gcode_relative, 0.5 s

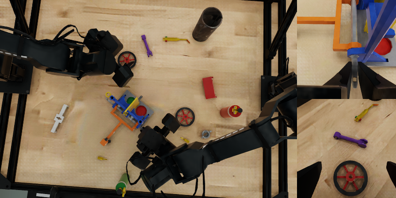R -74 -78 98, -48 52 -70, 73 68 1, 80. L 168 7 44, -41 -57 -71, -81 59 0, 7. Camera 148 21 756, -12 -1 -99, -7 100 0

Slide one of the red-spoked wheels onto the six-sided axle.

T1 G91 G1 X-3.1 Y1.5 Z-27.1 A-0.7 B0.1 C-0.5 S79.5
T2 G91 G1 X0.0 Y0.0 Z0.0 A0.0 B0.0 C0.0 S0.0
